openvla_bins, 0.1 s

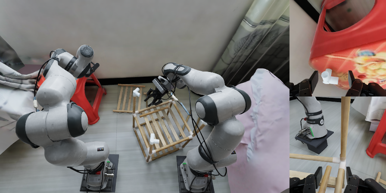R 20 47 1112, -74 65 18, -49 -71 50, 51. L -467 -213 1092, -48 7 88, -55 75 -36, 62. Camera 1345, 2 -54 -84

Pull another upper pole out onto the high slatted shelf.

124 124 126 121 117 132 171 137 136 127 128 131 128 130
